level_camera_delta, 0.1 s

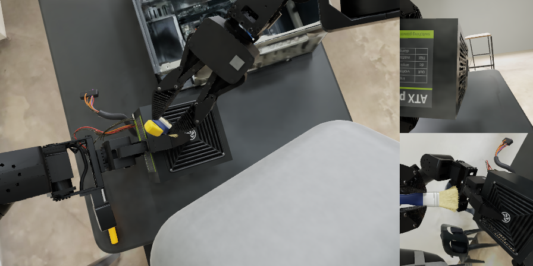R -50 498 108, -60 55 -58, 75 14 -64, 20. L -30 710 120, 91 33 27, -35 94 5, 89. Camera 883, 0 98 18, 100 0 0

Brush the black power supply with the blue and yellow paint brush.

R500500500500500500480 L503491502542514511459
